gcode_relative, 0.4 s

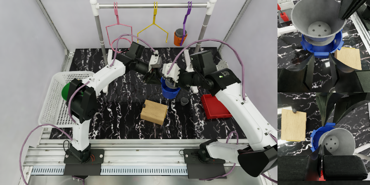R 278 -137 257, 40 62 -67, 91 -22 34, 3. L 337 -88 205, -24 -91 -34, -97 26 1, 30. Camera -119 10 850, 51 2 -86, 0 -100 -2

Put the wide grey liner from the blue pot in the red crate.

T1 G91 G1 X-0.5 Y-0.6 Z13.8 A-0.2 B0.2 C-0.3 S0.0
T2 G91 G1 X-0.1 Y0.1 Z-8.3 A0.0 B0.0 C0.0 S0.0
